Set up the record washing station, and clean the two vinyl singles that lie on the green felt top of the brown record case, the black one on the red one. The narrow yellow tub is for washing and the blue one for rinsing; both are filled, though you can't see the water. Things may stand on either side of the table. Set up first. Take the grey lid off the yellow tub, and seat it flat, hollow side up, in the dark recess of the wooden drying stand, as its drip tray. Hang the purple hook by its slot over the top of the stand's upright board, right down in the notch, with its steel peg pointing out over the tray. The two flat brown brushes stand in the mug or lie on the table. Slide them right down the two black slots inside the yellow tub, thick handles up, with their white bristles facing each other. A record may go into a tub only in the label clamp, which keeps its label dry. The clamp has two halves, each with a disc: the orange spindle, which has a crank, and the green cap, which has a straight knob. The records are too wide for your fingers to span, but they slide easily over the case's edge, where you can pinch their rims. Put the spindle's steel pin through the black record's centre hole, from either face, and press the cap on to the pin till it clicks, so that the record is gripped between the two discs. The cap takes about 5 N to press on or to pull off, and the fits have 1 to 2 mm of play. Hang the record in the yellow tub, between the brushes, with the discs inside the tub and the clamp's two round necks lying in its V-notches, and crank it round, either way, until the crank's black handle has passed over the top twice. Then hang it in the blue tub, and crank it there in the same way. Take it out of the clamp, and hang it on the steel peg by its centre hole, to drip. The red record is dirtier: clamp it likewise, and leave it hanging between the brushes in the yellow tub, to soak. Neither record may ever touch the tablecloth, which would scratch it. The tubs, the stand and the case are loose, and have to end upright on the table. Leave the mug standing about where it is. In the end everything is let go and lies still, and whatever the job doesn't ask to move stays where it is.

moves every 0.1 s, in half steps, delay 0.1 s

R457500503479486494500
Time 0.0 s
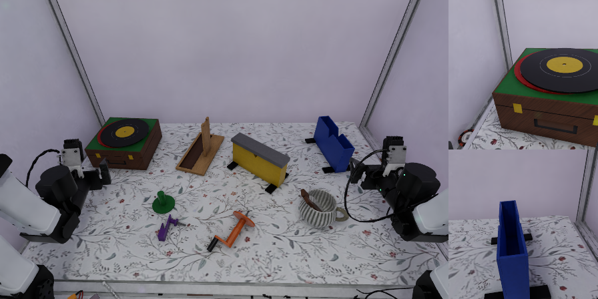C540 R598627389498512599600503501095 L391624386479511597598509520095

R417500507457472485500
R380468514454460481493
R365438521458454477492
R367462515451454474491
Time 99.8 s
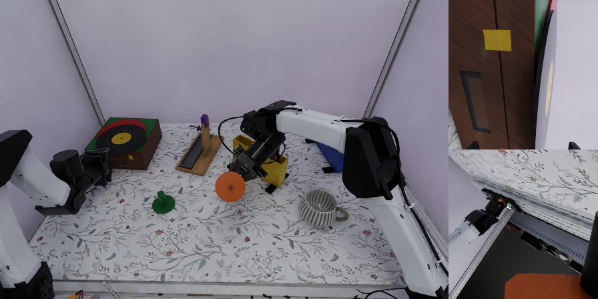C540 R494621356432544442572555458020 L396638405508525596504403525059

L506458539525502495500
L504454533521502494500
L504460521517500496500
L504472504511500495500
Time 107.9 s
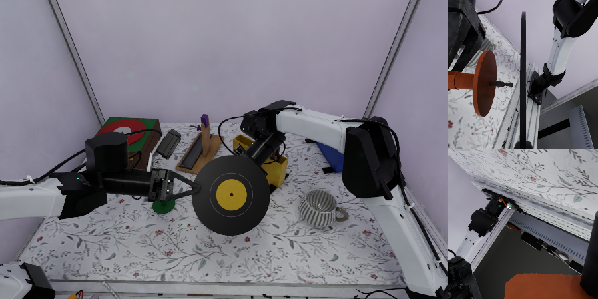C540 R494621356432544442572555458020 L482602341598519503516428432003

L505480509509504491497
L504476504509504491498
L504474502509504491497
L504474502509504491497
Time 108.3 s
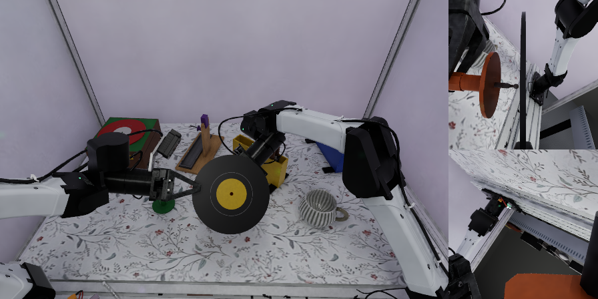C540 R494621356432544442572555458020 L482602342598519503515429432003

L504476502507504493497
L504478502507502493497
L504482502505502494497
L504486504
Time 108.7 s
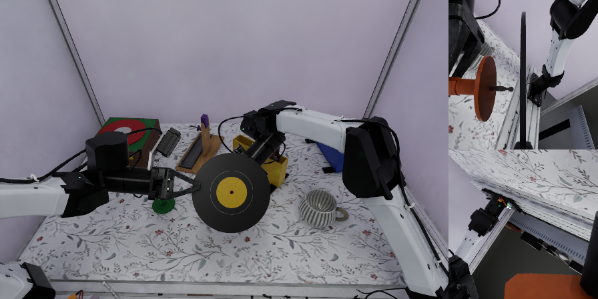C540 R494621356432544442572555458020 L482601342599516502513430430003

L504490504
L502492504
L502492502
L502490502
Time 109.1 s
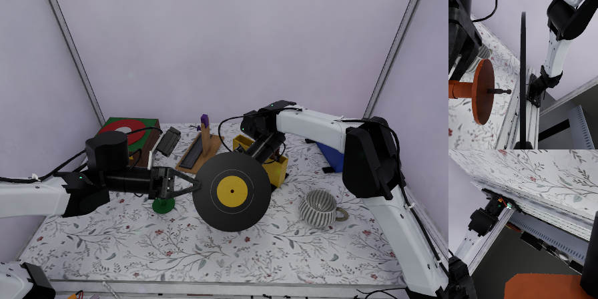C540 R494621356432544442572555458020 L482600342599515501512430429003

L502492502
L500496502
hold
hold
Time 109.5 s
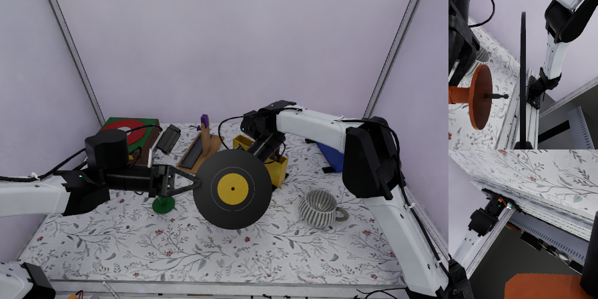C540 R494621356432544442572555458020 L482599342599515501511431429003

hold
L498506504500500500497
L497510510
L496512514504502500497
L496516514504504498497
L499512508506504499497
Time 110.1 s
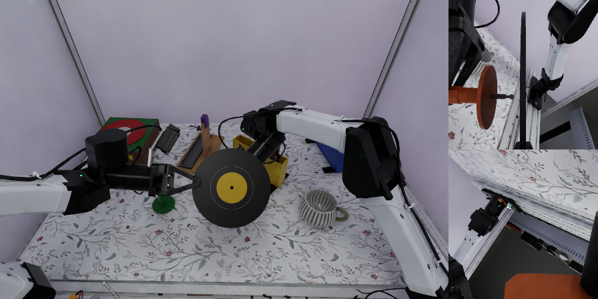C540 R494621356432544442572555458020 L482600344599515502512430429003

L502504502506504497497
L502500498506504497497
L502502500506504497497
L500508502
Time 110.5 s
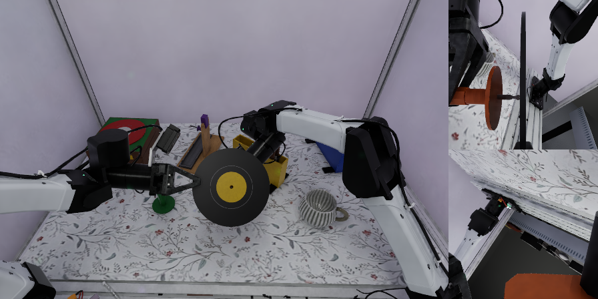C540 R494621356432544442572555458020 L482601345599514501511431428003

L500512504
L499512506
L499514508
L499514510
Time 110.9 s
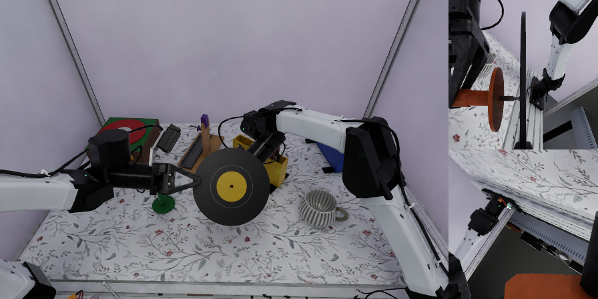C540 R494621356432544442572555458020 L482601346599514501510431428003

L497516512
L497512512
L499508510
L500504504
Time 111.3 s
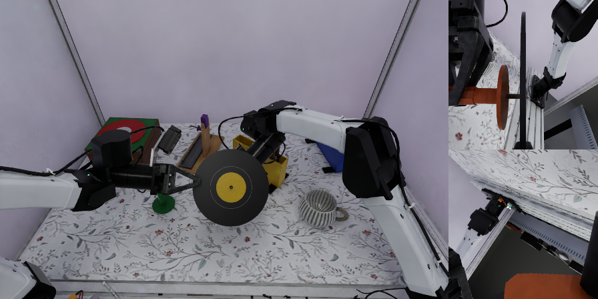C540 R494621356432544442572555458020 L481603347599514500510431428003

hold
hold
hold
L501508506
L499514512
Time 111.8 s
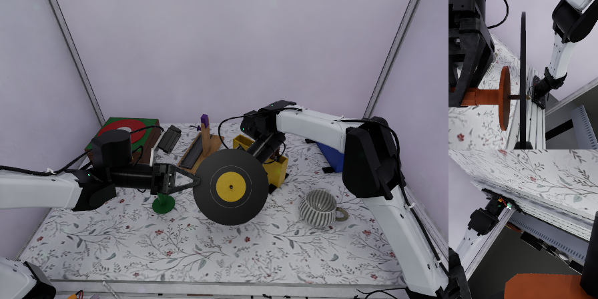C540 R494621356432544442572555458020 L481603347599514500509432428003

L498518516
L498520520
L498514514502498502531
L499506506502500500531
